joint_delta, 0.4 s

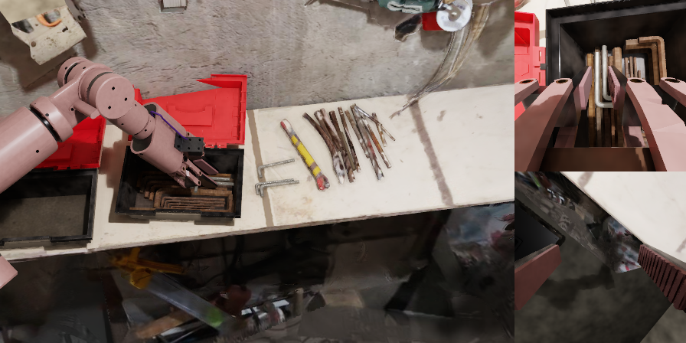R joints -73 53 120 -128 56 137 -17, 378 -447 147, 26 -1 -97, 64 -74 18, 81. L joints -141 -96 125 -50 -49 69 57, 522 85 33, 3 -47 -88, -99 11 -9, 20. Camera 12 19 905, 51 -2 -86, -4 -100 0

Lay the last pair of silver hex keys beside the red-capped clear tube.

L495498497512494501506490
